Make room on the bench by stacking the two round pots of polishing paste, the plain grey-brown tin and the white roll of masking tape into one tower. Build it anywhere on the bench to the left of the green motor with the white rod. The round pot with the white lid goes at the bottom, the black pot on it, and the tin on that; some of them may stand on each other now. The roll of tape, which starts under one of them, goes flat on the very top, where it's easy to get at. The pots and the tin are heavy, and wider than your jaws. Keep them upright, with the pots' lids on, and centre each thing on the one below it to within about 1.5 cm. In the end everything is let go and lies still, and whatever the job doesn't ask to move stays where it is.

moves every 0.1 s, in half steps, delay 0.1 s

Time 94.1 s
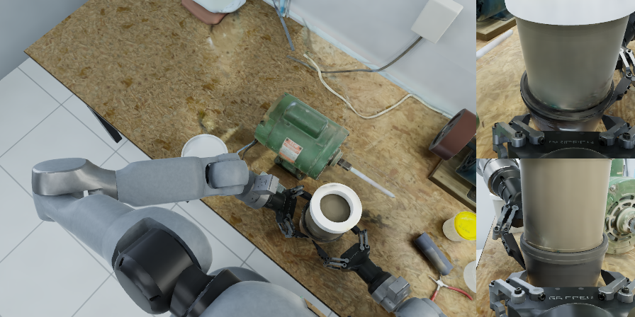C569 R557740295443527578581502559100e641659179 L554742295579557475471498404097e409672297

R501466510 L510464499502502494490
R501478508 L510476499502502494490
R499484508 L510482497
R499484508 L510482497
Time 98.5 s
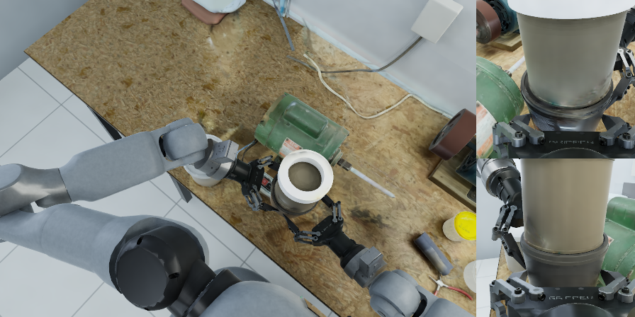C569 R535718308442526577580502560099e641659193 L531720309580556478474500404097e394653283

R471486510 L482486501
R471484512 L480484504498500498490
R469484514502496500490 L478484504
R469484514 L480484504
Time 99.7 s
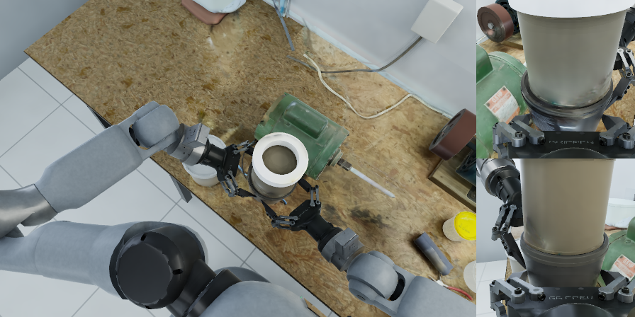C569 R520711315440527576579502561099e638662207 L517713316581556481476502403097e391653270

R471484512 L482486501496500498490
R471484512 L480484504
R469482514 L480484504
R469482514502496500490 L480484504
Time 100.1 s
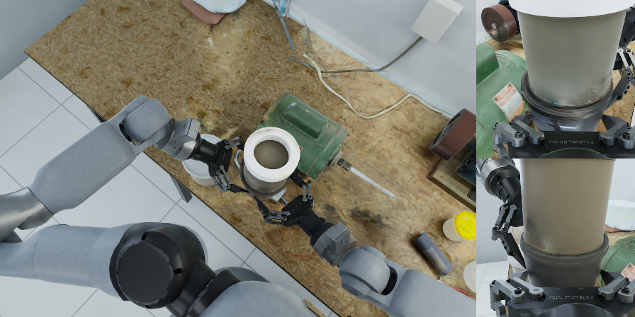C569 R516709318440527575579502562099e636663212 L513710318581556481476502403097e391653267

R469482514 L480484504496498498490
R473484512 L482484503
R471486512 L482486503
R469486514 L480486506
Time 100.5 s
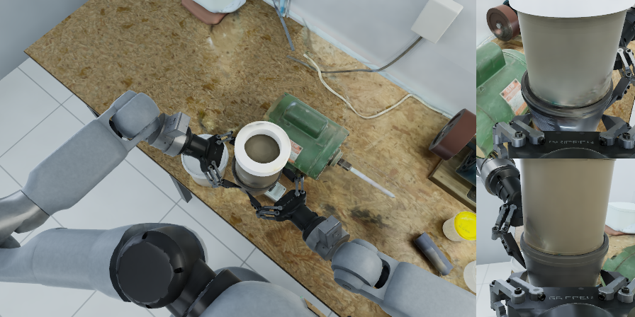C569 R511707320439527575578502563099e634664217 L508708320581556482477502403097e390653264

R467488517 L478488506
R469488516 L478488506
R469488514 L478488506
R471488514 L482488503e494476500
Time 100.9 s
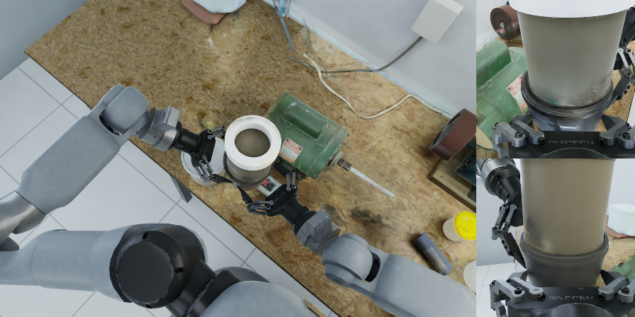C569 R506705322439527575578502563099e631665222 L503707323581556482477502403097e390652263

R471490514502496500490 L482490505e492472503
R471492516 L480492506
R469492516 L478492506496500498490
R467492517 L478492506
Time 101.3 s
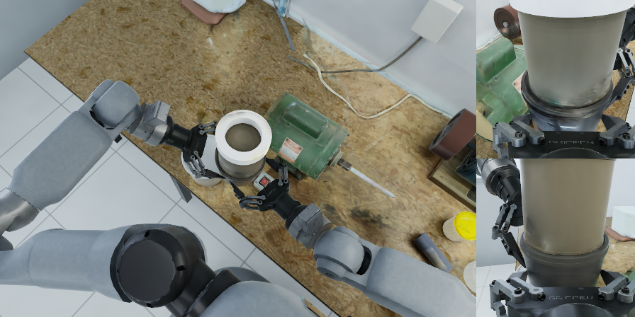C569 R501704325438527574577502564099e628666227 L498705325581556482478502403097e389649263

R467492517 L479492508e494472504
R471492516 L482492505e492466507
R471492516e477524514 L483494507
R469494516e475526514 L481494508
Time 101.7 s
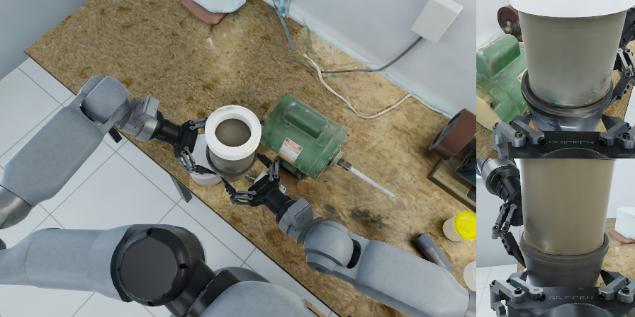C569 R496704328438527574577502564099e624668231 L493705328581556483478502402097e389645263

R467494519 L479494508
R469492518 L481494508496498498490e494468506
R469492518 L481494508e495462510
R471494518 L483494507
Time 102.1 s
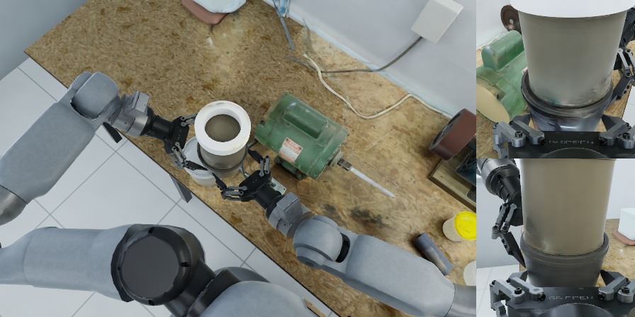C569 R491704330438527574577502564099e620672234 L487705330581556483479501402097e388643263

R471494518502498502490e475524510 L483494509
R473494518e475526508 L485494509
R473494516 L485494507e497472510
R475494516 L484494505e497468510
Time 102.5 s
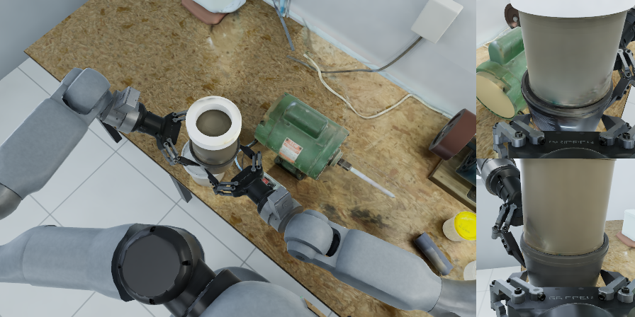C569 R486704333437527573576502565099e616675237 L483705333581556483479501402097e388640264

R477494514 L486496505
R479496514 L490496503498500498490
R481496512e480522502 L492496503
R481494512502498500490e480524500 L492496503
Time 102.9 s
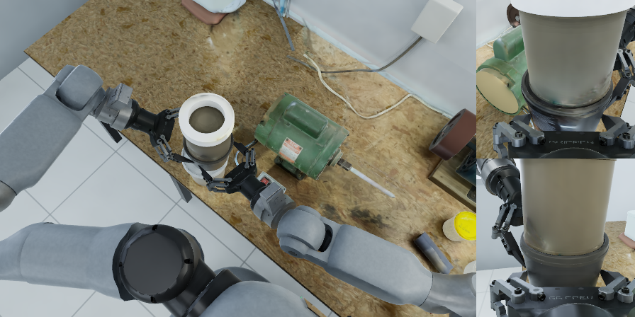C569 R482703335437527573576502565099e613676239 L479705335581556484480502402097e388637265

R485494509 L496496500
R487494509 L498496498496498498490e498486504
R487496509502496502490 L498496498e498486504
R487496511 L498498500
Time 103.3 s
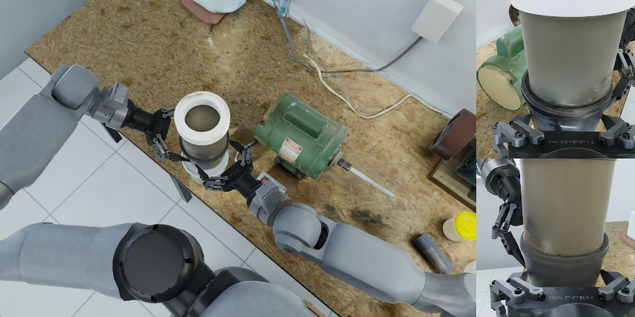C569 R480704336436527572575502566099e610679239 L477705336581556485481501402097e388636265

R487496511e486516499 L498496500496498498490
R487496509502498500490e484518497 L498498498
R489496507 L500498496
R492500505 L504500496
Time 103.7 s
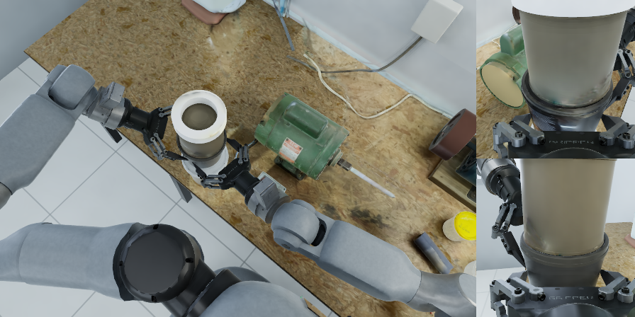C569 R478704337435527571574502567099e608680239 L475705337582556486482501402096e388635265

R494502504502498502490 L506504496
R494504504 L506506496498498498490
R494506504 L506506496
R494506502500498500490e489518491 L506506494
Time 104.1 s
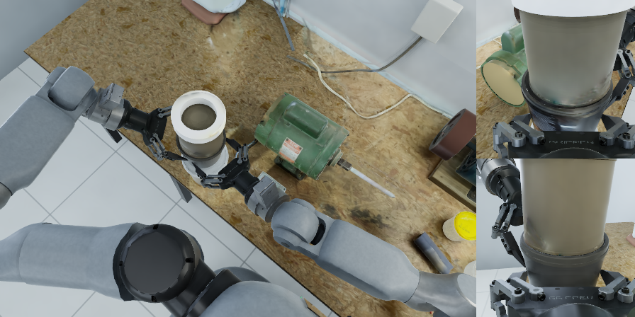C569 R478705337435526571574502567099e608681239 L475706337582556487483501401096e388635265

R494506504e489520491 L506506496
R494504504 L506506496
R494500504 L508502495
R496496504 L508498495
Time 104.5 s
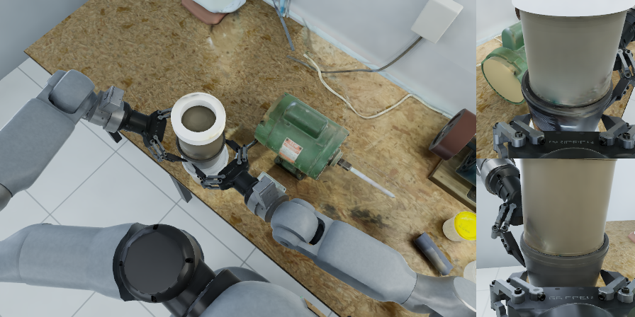C569 R478707337434527570573502568099e607683238 L474708337582556487484501401096e388636265

R494496502 L508498495
R494496502 L508498495
R494496502 L508496493
R494494502 L508496495
R496494502 L508496495
R494494504 L508496493
R494494504 L508496493
R496494502 L508496495
R496494502 L508496493
R496494502 L508496493
R496494502 L508496493
R496500502 L508502493
R496506502 L508508493
R496510502 L508512493
R496510502 L508510493
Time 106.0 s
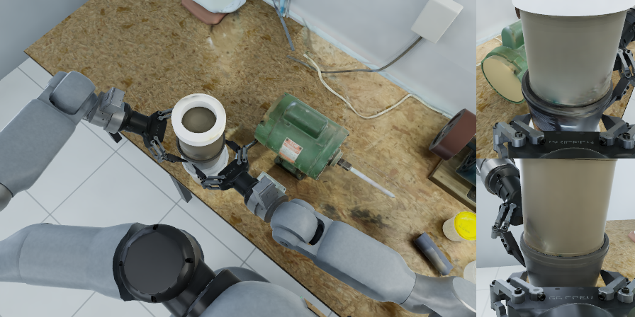C569 R478709337434527570573502568099e607684237 L474710337582556488484502401096e388636265

R496508502 L508508495
R498506502e491518489 L508508493
R498506502e491520487 L508508493
R496508502 L508510493
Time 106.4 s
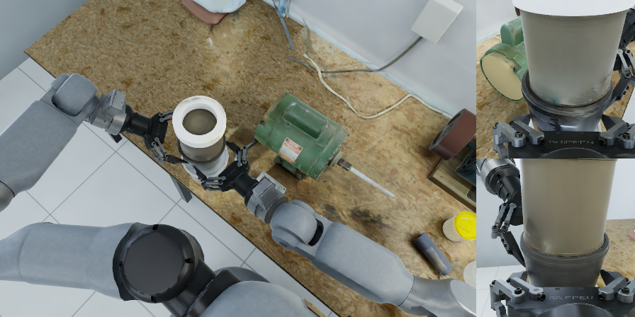C569 R478711337434527570573502568099e606685236 L474712337582556488484502401096e388636265

R498506502 L508508495
R498506502 L508508495
R496506502 L506508496
R496508502 L506510494
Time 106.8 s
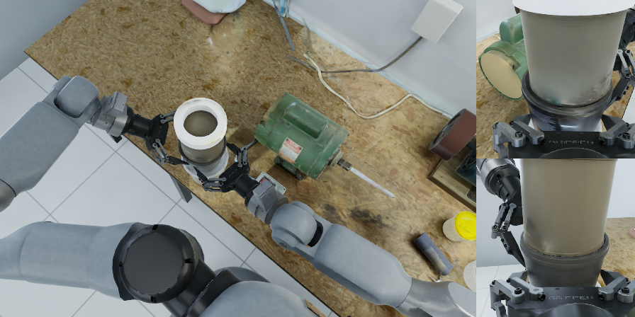C569 R478713337434527570573502568099e605687235 L475714337582556487484502401096e388636266

R496508502e491516489 L506510494
R496508500e491518487 L506512494
R496506500 L506508494
R496504500 L506506494
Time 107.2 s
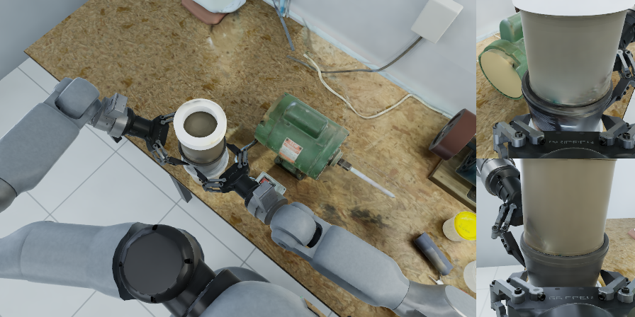C569 R478714337434526571573501568099e605689233 L475715338582555488484502401096e388637267

R496504500 L506506494
R496504500 L505506492
R496504500 L505506492
R496504500 L505504492
R496504500 L505504492
R496504500 L505504492
R496504500 L505504492
R496504500 L505504492
R496504500 L505504492
R496504500 L505504492
R496504500 L505504492
R496504500 L505504492
R498502500500498500514 L502502496496500500514
R500500500 L500500500496500500506
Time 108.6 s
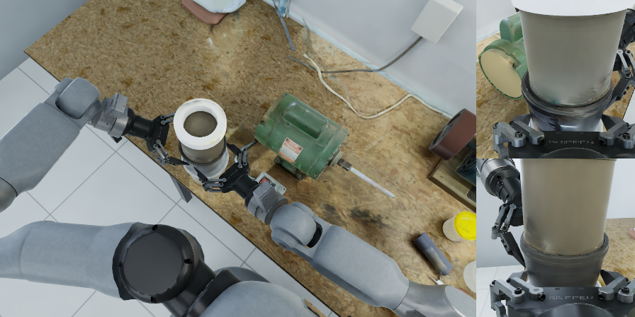C569 R478714337434526571573501568099e605689233 L475715338582555488484502401096e388637267

L500500500496502500505
R502506498 L494504502
R504508498 L492506503
R504508498e495512488 L492506503
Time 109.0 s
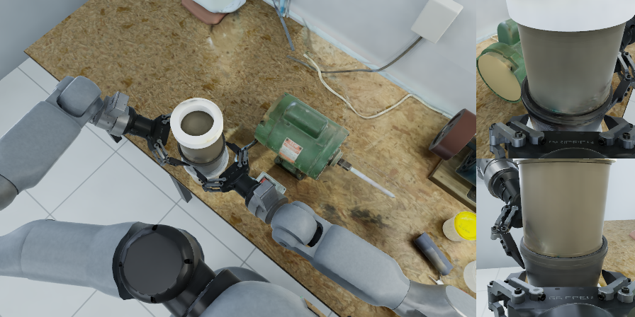C569 R478713337433525570573502569102e605689233 L476714337583554486482501402102e388637268

R511506491e503512482 L482500505
R519504482 L472494506
R522504478 L467490509
R522506478 L465492509498496504500
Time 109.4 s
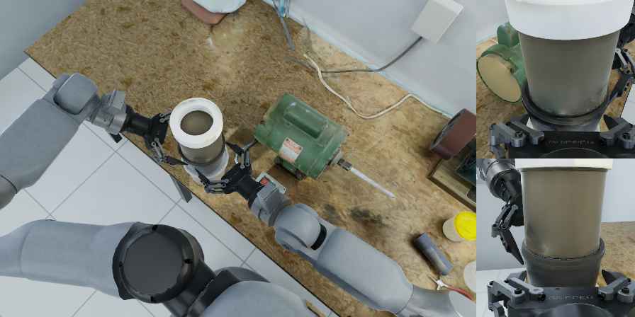C569 R480711335433525570573502569102e606690230 L474712337583554485481501402102e388637267

R522504478 L465492511498494504500
R524504478 L465490511498496504500
R524506478 L465490511
R521506482 L469494512
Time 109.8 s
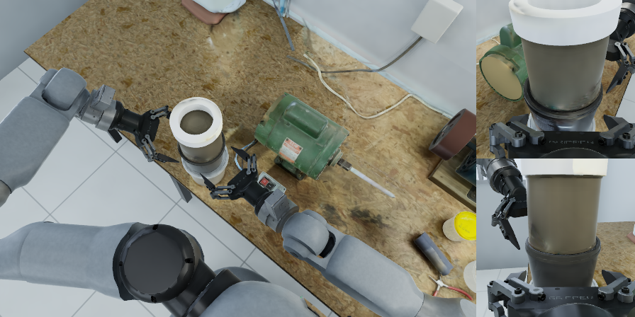C569 R483709331433525570573502569102e610689227 L469708338582554485481501402102e388636266

R517502483 L471492510500494504500e498482494
R517496483496500496500 L473486508500494504500e497480492
R517494485496500494500 L475482508498496506500
R517492487496500494500 L476482506498498506500
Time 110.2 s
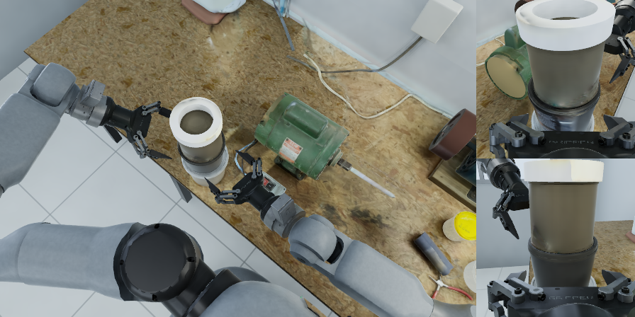C569 R486707328433526570573502569102e613688224 L465705338582555486482501402102e387633265

R517494485496500494500 L475482508498498506500
R517496487 L475486508498496506500
R515494487 L477484510500494506500
R515494487496500494500 L477482508498496506500
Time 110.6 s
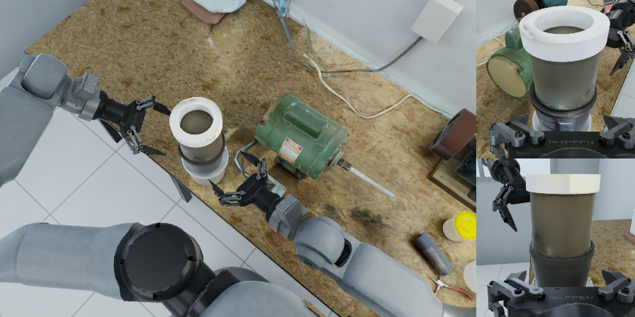C569 R489703326434528569573502569102e616686224 L462700339581557486482501402102e387632264

R511498491496500494500 L482490505
R508504497 L489500507
R506514498e506490504 L490506505
R506516498e506490504 L491506507
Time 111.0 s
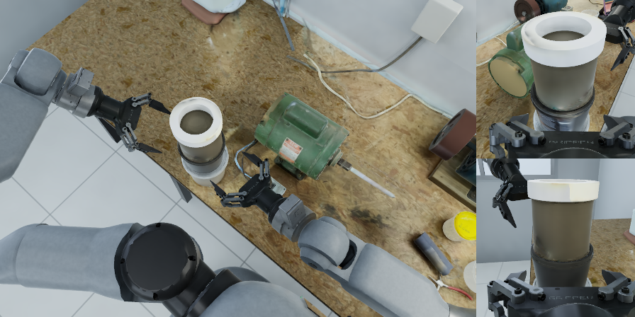C569 R490700325434529569573502569102e617684223 L461697339580558485482501402102e387631263

R504516498 L491506507
R502516498 L492504505
R502514498 L496502502
R502510498
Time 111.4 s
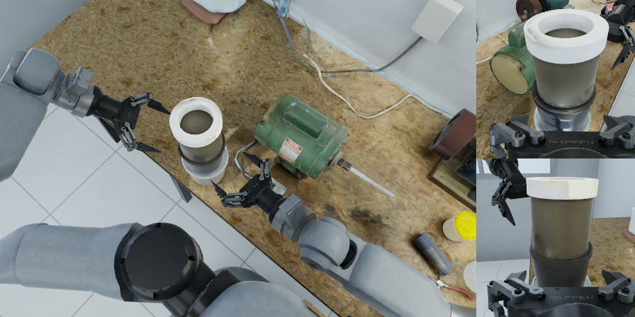C569 R490701325434530569573501569102e618683224 L460698340579559486483500401102e387631263

R502506500
hold
hold
hold
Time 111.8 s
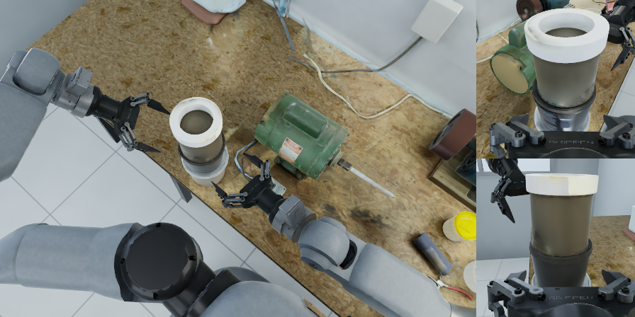C569 R491702324434531569573501569102e618683224 L460698340579559486483500401102e387631263

hold
hold
hold
hold
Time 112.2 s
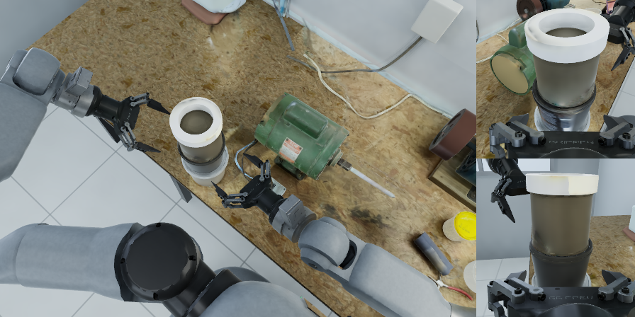C569 R491702324434531569573501569102e618683224 L460698340579559486483500401102e387631263

hold
hold
hold
hold
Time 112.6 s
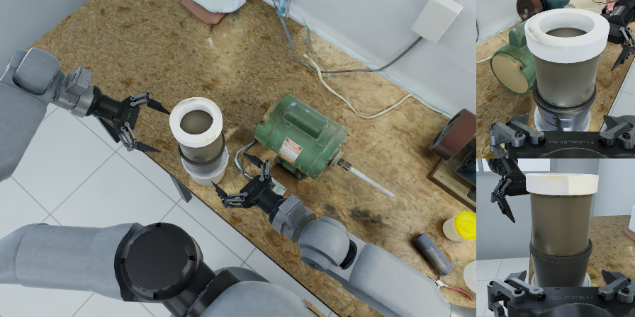C569 R491702324434531569573501569102e618683224 L460698340579559486483500401102e387631263

hold
hold
hold
hold
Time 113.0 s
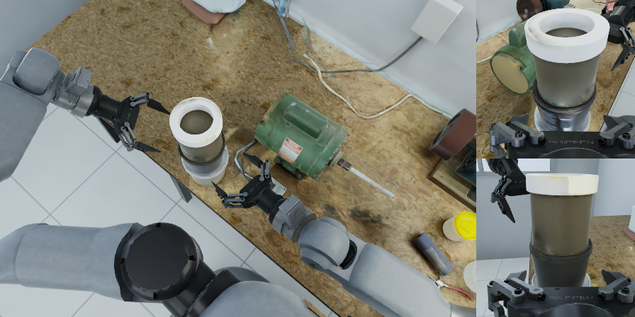C569 R491702324434531569573501569102e618683224 L460698340579559486483500401102e387631263

done
